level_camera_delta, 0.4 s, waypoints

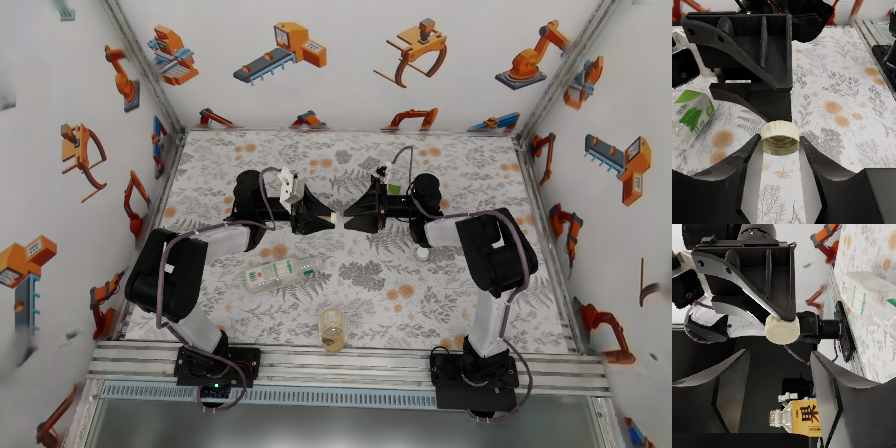R 23 764 449, -100 1 3, 0 100 -3, 52. L -22 763 446, 100 0 -3, -3 -2 -100, 29. Camera 942, -1 87 49, 100 1 0

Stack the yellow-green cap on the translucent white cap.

R473502502499500499501 L500500500500500500495
